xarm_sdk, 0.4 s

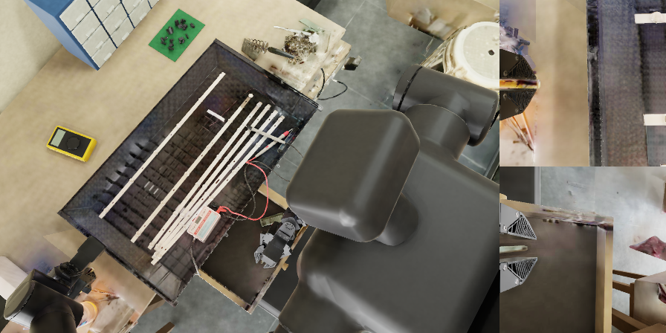R 87 122 -27, 0 57 -82, 100 2 1, 22. L 483 438 74, 14 -1 -99, -99 6 -14, 11. Camera 125 142 1173, 14 -20 -97, -82 -57 0
right.set_servo_cartesian([87.4, 121.6, -26.8, 179.2, -35.0, 91.3])
right.set_gripper_position(180)
left.set_servo_cartesian([482.7, 438.1, 74.4, -171.9, 0.0, -93.6])
left.set_gripper_position(88)

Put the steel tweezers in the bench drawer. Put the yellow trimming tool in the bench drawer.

right.set_servo_cartesian([88.0, 116.2, -17.2, 179.2, -35.2, 91.4])
right.set_gripper_position(196)
left.set_servo_cartesian([482.6, 438.2, 74.5, -172.0, 0.0, -93.6])
left.set_gripper_position(0)
